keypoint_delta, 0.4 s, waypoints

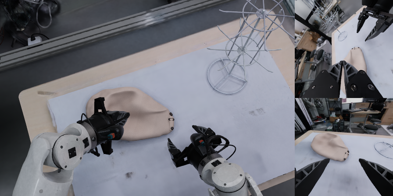R 104 1045 306, -40 59 71, 87 1 49, 82. L -63 945 337, 57 63 53, 12 57 -81, 0. Camera 1154, 0 93 38, 100 0 0

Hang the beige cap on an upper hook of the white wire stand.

L486535489499534457492477537
